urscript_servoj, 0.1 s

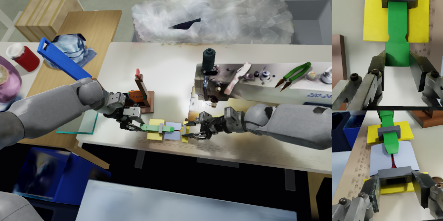R joints -152 -63 74 79 81 23 -27, 482 89 18, 3 88 -47, 100 -3 0, 42. L joints 122 49 -52 -84 -61 -6 46, 487 262 37, 0 -39 -92, -100 1 0, 30. Camera 154 -2 870, 44 18 -88, 8 -98 -16
servoj([-2.6515, -1.1013, 1.2893, 1.3726, 1.4116, 0.4101, -0.4713]) # right
rq_move(134) # right
servoj([2.1322, 0.8589, -0.9161, -1.4639, -1.0650, -0.1113, 0.8004]) # left
rq_move(169) # left

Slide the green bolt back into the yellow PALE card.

rq_move(255) # right
servoj([2.1307, 0.8660, -0.9228, -1.4727, -1.0720, -0.1011, 0.7939]) # left
rq_move(255) # left
